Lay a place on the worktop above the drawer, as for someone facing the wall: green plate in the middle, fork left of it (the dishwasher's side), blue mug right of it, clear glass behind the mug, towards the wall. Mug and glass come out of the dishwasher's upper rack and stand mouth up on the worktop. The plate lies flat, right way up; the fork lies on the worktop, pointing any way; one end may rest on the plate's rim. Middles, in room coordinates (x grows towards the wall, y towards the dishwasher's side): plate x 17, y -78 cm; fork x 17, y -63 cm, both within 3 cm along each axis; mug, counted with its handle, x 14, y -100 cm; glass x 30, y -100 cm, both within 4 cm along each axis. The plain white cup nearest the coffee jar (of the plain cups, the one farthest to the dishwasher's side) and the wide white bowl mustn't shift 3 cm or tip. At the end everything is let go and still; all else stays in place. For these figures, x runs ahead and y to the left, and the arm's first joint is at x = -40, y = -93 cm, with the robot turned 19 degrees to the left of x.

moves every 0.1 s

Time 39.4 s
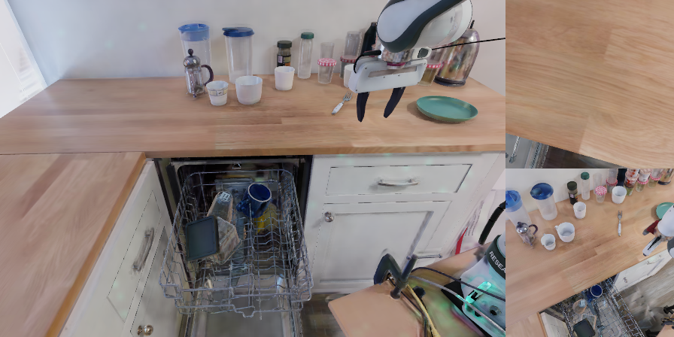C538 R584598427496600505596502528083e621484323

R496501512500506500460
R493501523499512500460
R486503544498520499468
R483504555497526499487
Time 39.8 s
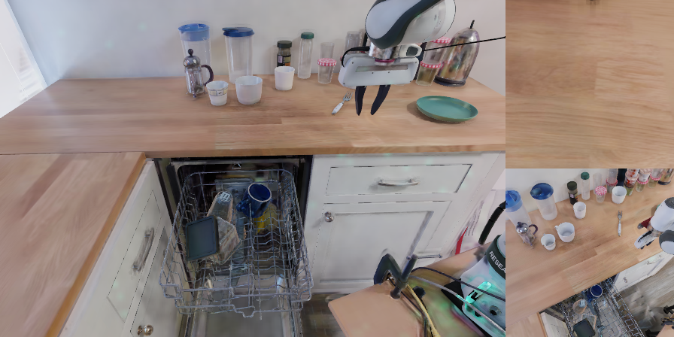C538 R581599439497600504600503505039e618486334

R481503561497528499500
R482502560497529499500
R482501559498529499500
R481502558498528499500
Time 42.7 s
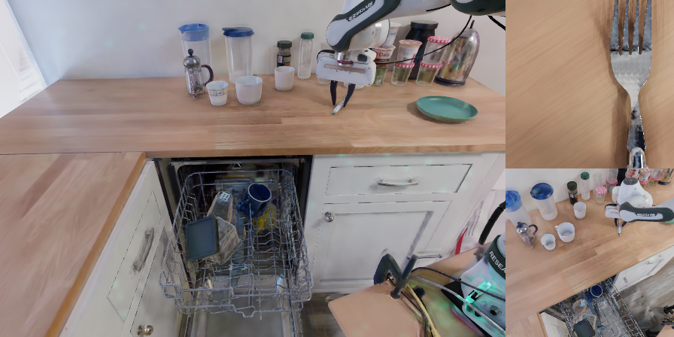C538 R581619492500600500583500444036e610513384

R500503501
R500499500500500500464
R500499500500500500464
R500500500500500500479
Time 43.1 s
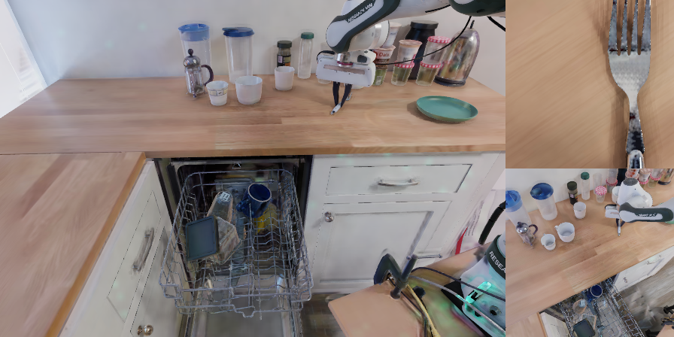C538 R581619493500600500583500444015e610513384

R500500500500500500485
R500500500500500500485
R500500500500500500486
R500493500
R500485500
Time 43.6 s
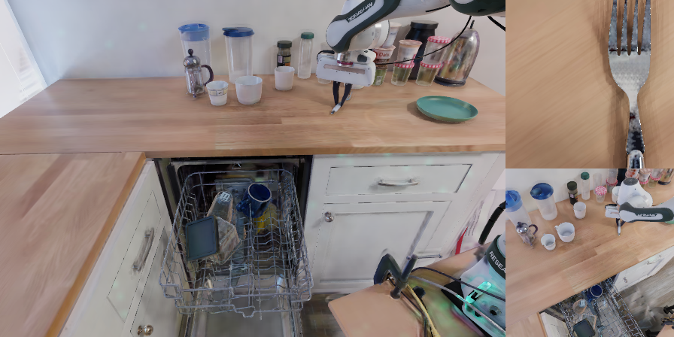C538 R581618493500600500583500444015e610513384

R500479499
R500480499
R500490499
R500498500
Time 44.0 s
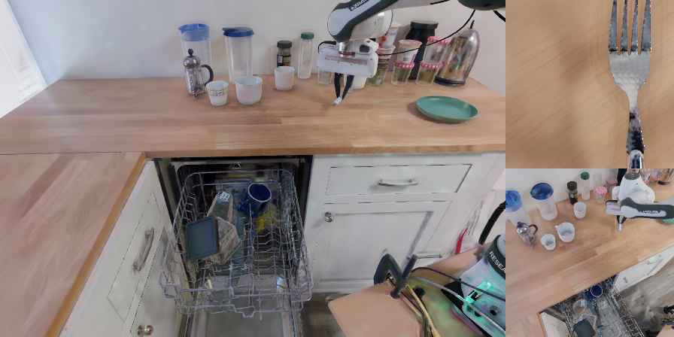C538 R581611493500600500583500444015e610511382

hold
hold
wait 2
R491499491500494501490
R483497482500488500490
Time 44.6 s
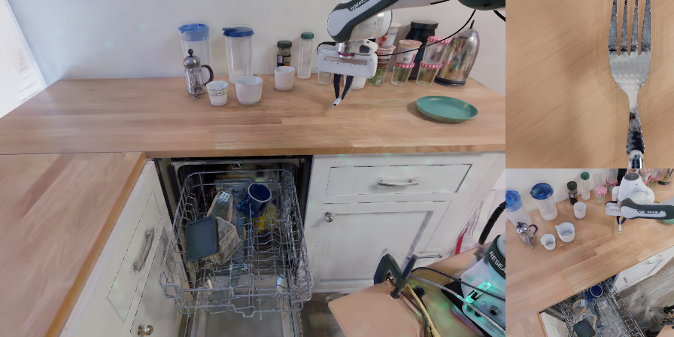C538 R579611491499600500586500450015e610510381

R469494465500481500490
R462493457501476500490
R459499452501477500490
R461505453501479500490
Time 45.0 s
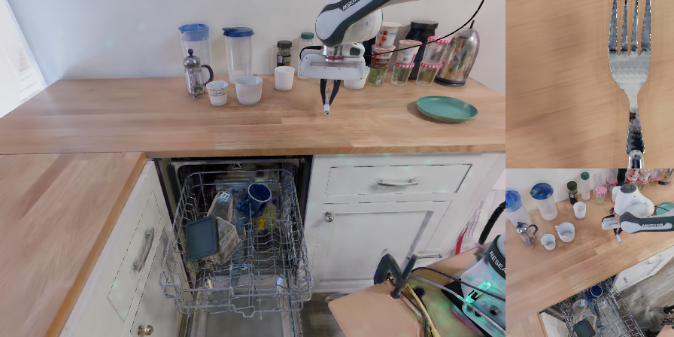C538 R562610473499600500598501480015e607503372

R465510458500482500490
R467511462500484500490
R483515479501491499490
R495519493
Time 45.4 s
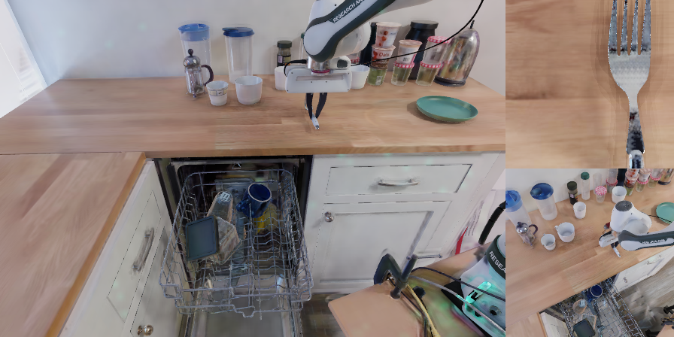C538 R550615461499600500600501499015e605500368

R504515502
R501510502
R499502500500500500515
R500500500500500500515
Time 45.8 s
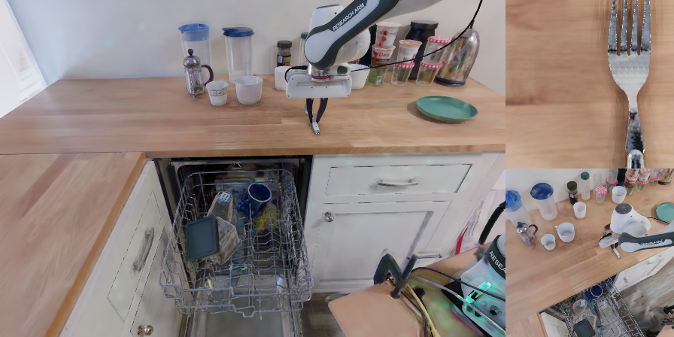C538 R551619461499600500600501498023e605501370

R500500500500500500512
hold
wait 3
R504488499
R508477499
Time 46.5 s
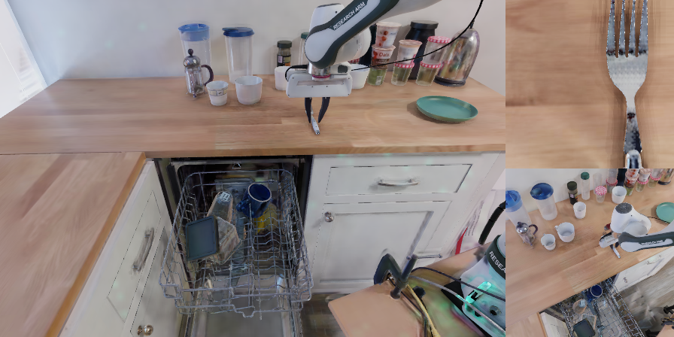C538 R552616462499600500600501498029e606500368

R523466497500498498495
R534467495500496497495
R551481494502492494500
R561493493503488493500
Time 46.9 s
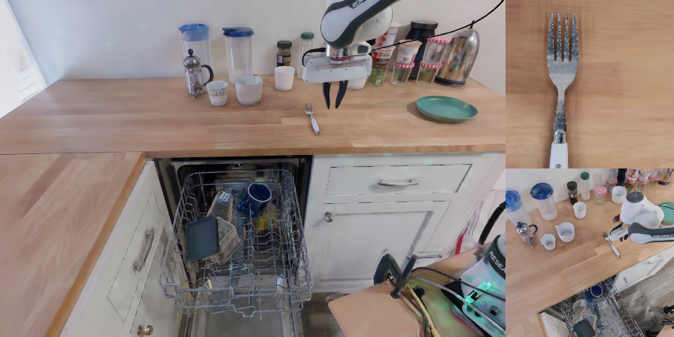C538 R568605460505600502600495508025e610494360

R566500492503488492500
R565497494503488492500
R564494494503488492500
R563495493503488492500
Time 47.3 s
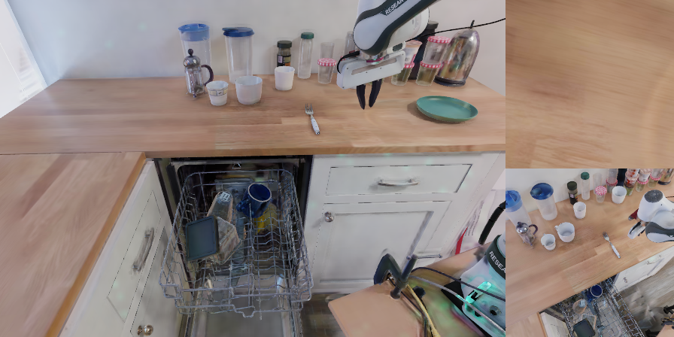C538 R595604457516598507595483525025e616489350

R564497493503488492500
R564497494503488492500
R563496494503488492500
R564495493503488492500
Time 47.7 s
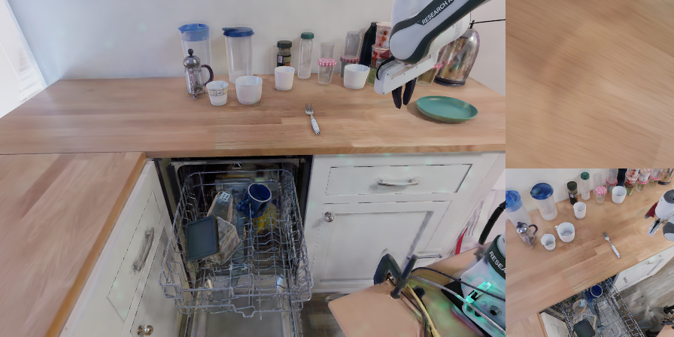C538 R622602454526596514587470540025e620487342

R563495493503488492500
R562496494503488493500
R548497495503491494500
R535498496502493496500
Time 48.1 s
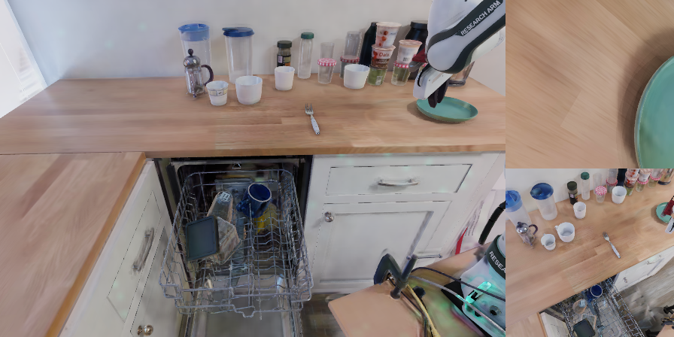C538 R645601452532592522576461551025e624485336

R514499498501496498500
R505499499
hold
hold
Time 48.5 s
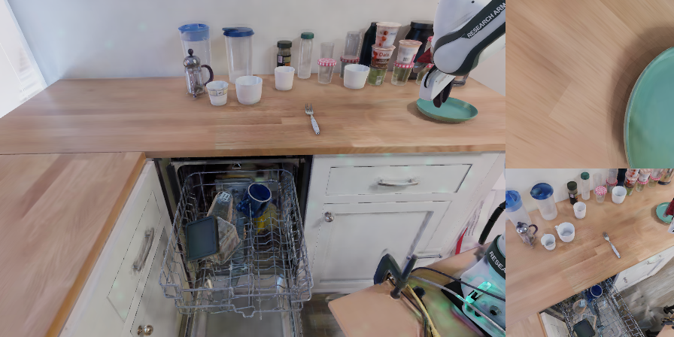C538 R647601452533592523575460553025e624485336

hold
hold
R501506504
R503513510
R505523518
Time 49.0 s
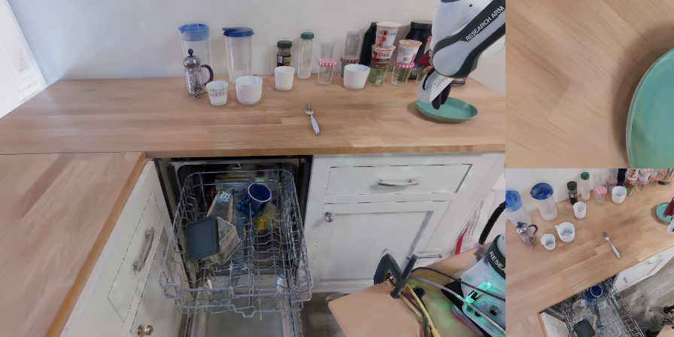C538 R648604454533592523575460553025e624486339

R506527523
R506524519
R506520514
R507515507
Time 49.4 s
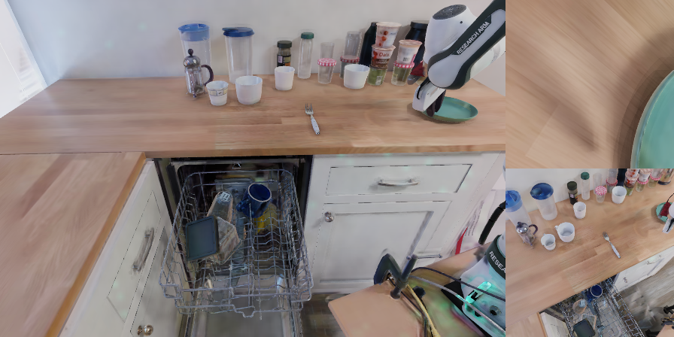C538 R650613460533592523575460553025e625489350

R507514506
R503510504
R501505503
R500501501
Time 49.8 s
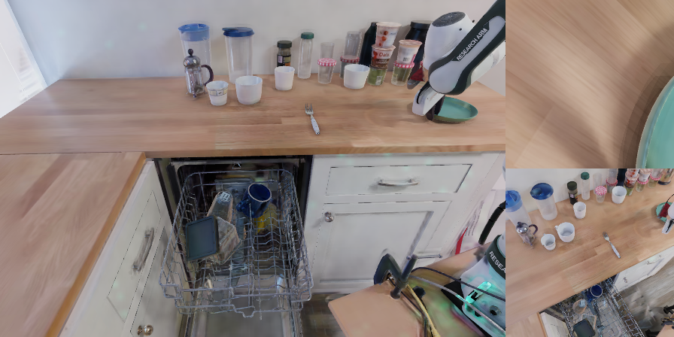C538 R652617461533592523575460553025e626490354

R500501501
hold
hold
R500501501500500500476
R500501501500500500476
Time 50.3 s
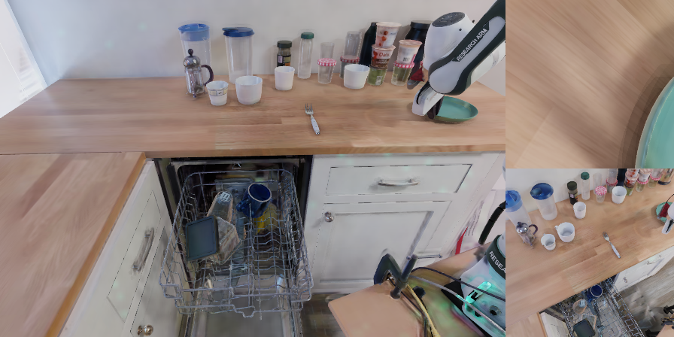C538 R652617461533592523575460553009e626490354

R500500501500500500490
R500502499500500500493
R500502499500500500493
R500501499500500500493
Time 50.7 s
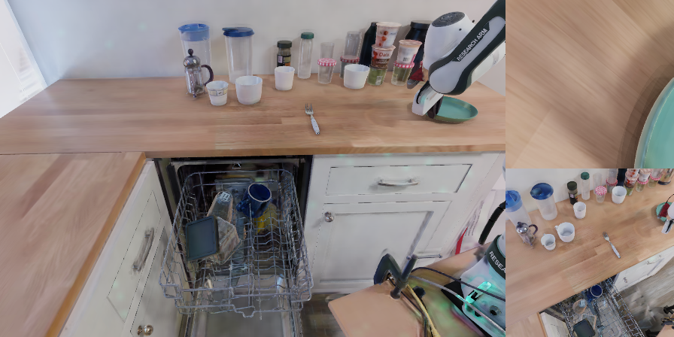C538 R652617461533591524575459553007e626490354

R500494499502501497493
R500486500504501494493
R500479499506500491494
R501477499506500491494
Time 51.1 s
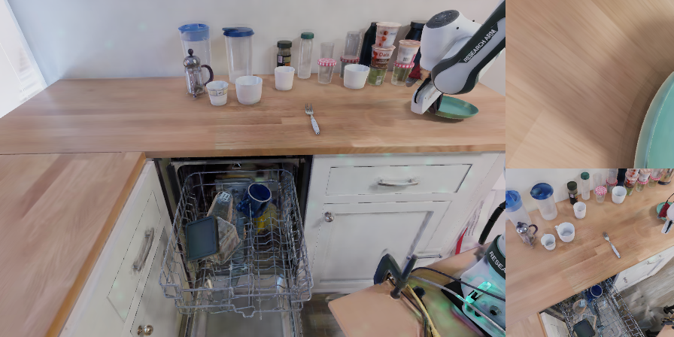C538 R652612461541587528571451550005e625489351

R501486499504500495495
R501494501
R501498501
R500497501
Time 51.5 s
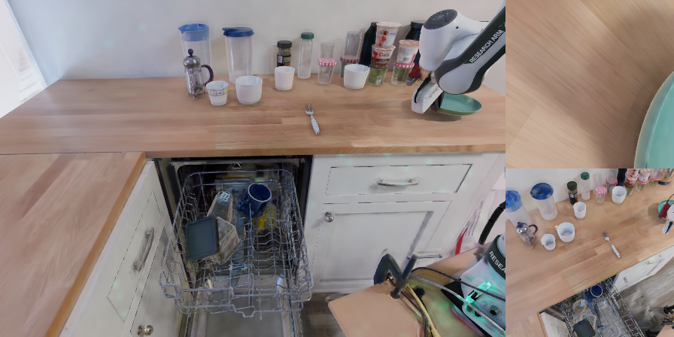C538 R652610461543585530570448549005e625488349

R500497501
R500497501
R500497501
R500498500
hold
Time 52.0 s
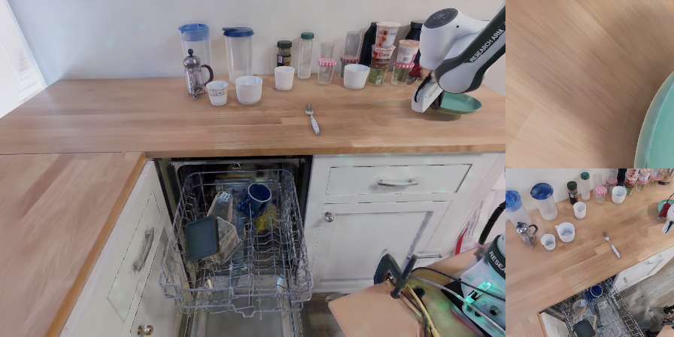C538 R652609461543585530570447549005e625488348

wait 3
R489498498500497500495
R479497496500495500495
R460495492500491500495
R451494489500489500495
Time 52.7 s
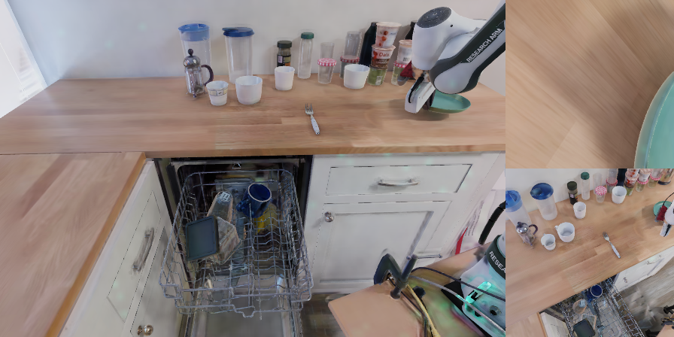C538 R640608459540585534564448556005e623487345

R444494488500488500495
R445495488500488500495
R446498489500489500495
R444499489500490500495
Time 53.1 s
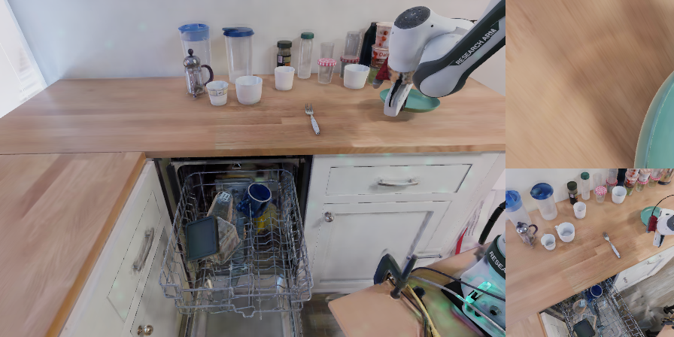C538 R616606455533585541553448567005e620486339

R445502488500490500495
R444504489500491500495
R445507489500492500495
R444508490500492500495
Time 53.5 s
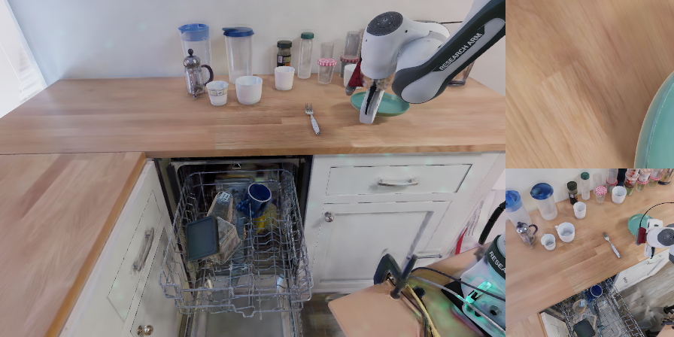C538 R592608450527585545543448574005e617486339

R452511493501493500495
R462513495501495500495
R482516499
R493518501
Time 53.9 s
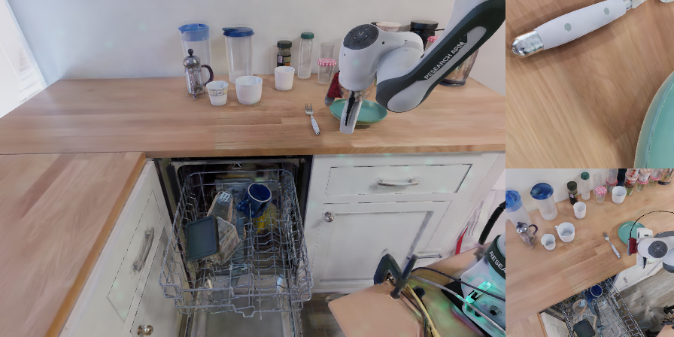C538 R579613447524585546539448576005e614487343

R501513503
R499509502
R499503502500499501514
R499503501500499501513
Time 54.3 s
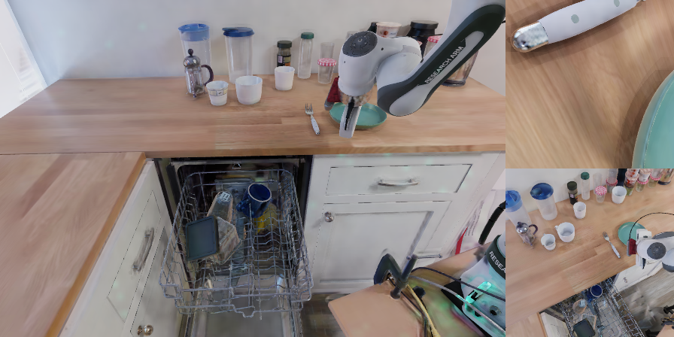C538 R579616448524585547539448576012e613488346

R500502501500500500510
R500502501
R499502501
R499502501
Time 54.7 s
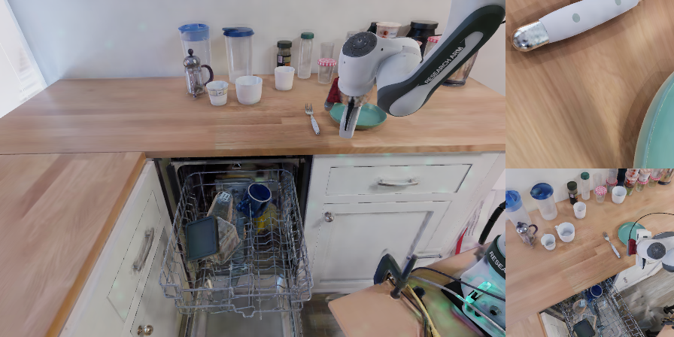C538 R579616448524585547538448576017e613488346

hold
hold
hold
R497491495
R495481490
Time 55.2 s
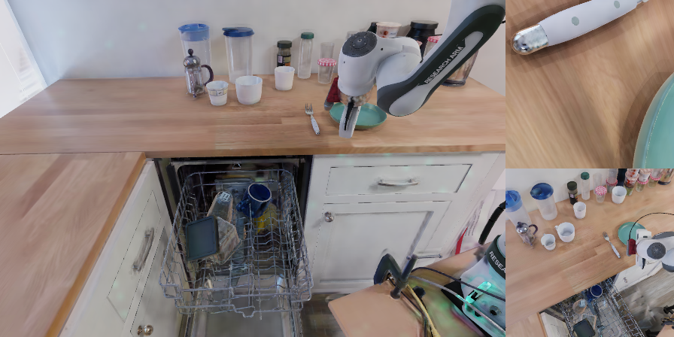C538 R578615448524585547539447576017e613488344

R487472481500498499540
R482471476499496498540
R464484475498489494540
R452494477497484491524
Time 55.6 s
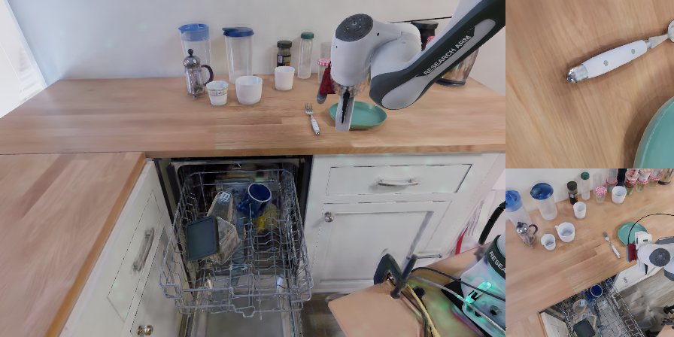C538 R567606439523584549526446580069e614486335

R443502477497482490512
R445501480498482490500
R446499480498482491500
R446500479498481490500
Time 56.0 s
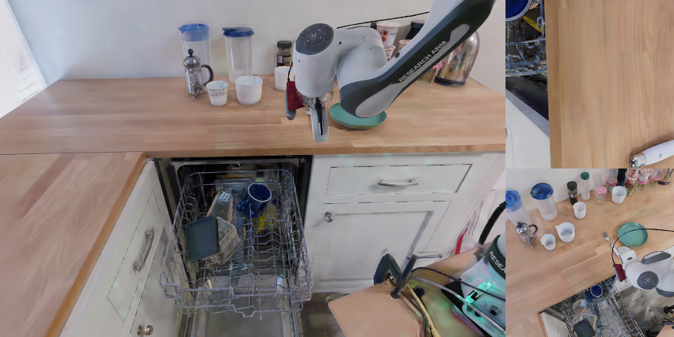C538 R543606430520583552495448585076e608487339

R445500479498481490500
R445500480498482490500
R445500480498482490500
R445499480498482490500
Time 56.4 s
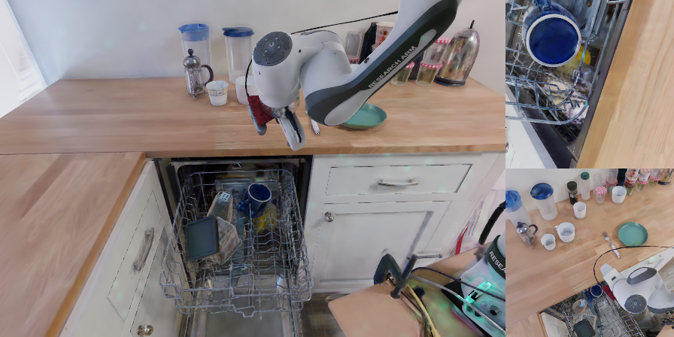C538 R519606421516582555464453581076e600491345

R445504480498481490500
R445507481498481490500
R449521486498482490500
R452530490498483490500
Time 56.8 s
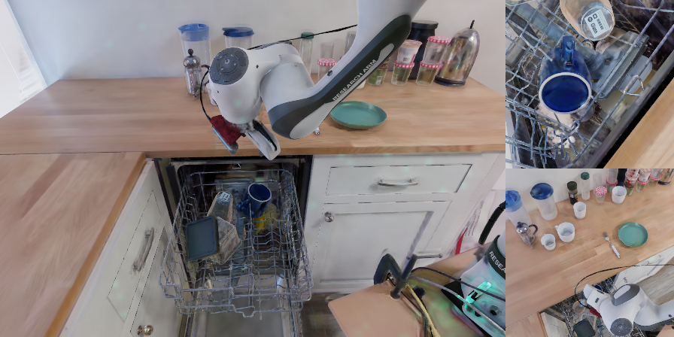C538 R497612414512582556436463568076e589499353

R461544497498485492500
R467549501499487493500
R475552505499489494500
R475552504499490495500
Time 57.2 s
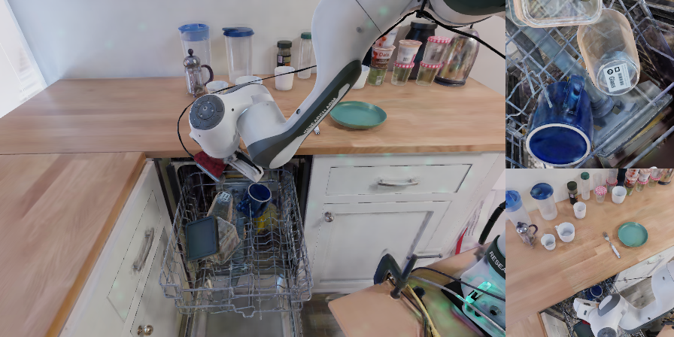C538 R485633415510582556422472555076e576513363

R481539504500492496500
R486528503500494497500
R493510501
R497501500
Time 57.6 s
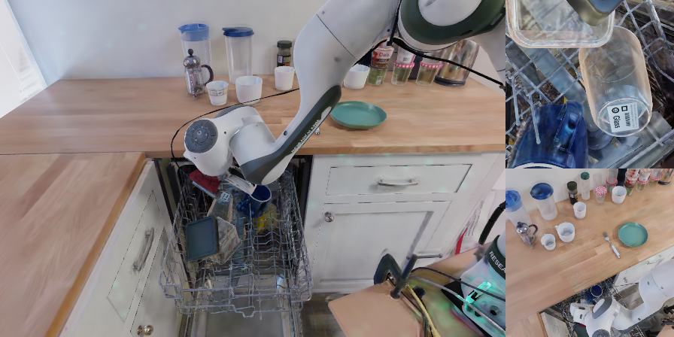C538 R480643416508582556417474550076e570521366

R500497500
R501498499
hold
hold
hold
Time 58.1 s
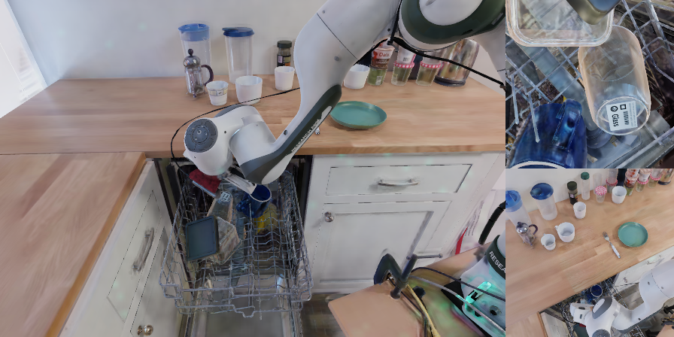C538 R480643416508582556417474550076e570521366

hold
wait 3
R498509501499504501500
R496518503497507501500
R491530505496509501500
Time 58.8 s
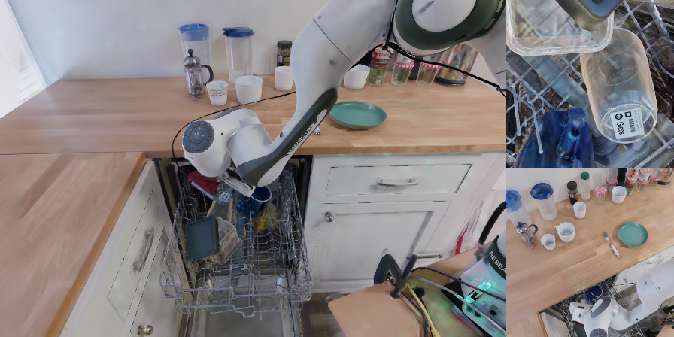C538 R480647416511584553421475556076e568525367

R490533506496510501500
R490531504498507501500
R490528503499504501500
R491525502
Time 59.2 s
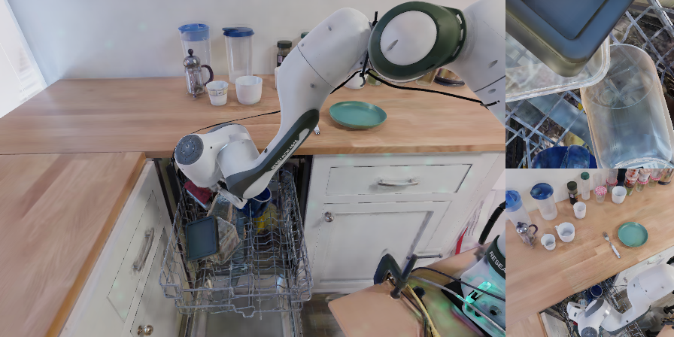C538 R477660417515586549426476564076e562536369

R491524503
R493519503
R494515502
R496508502
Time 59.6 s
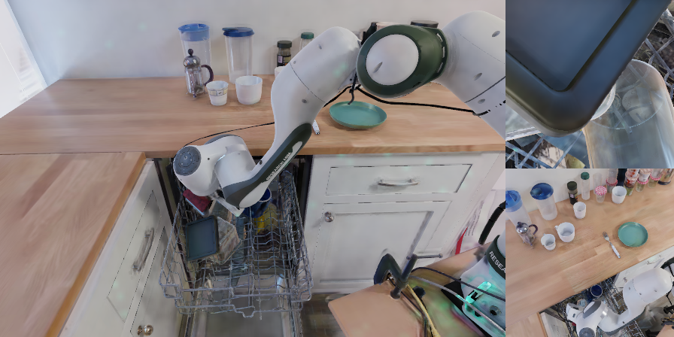C538 R475667418515586549427476564076e560542369

R497503501
R498500501
hold
hold
hold
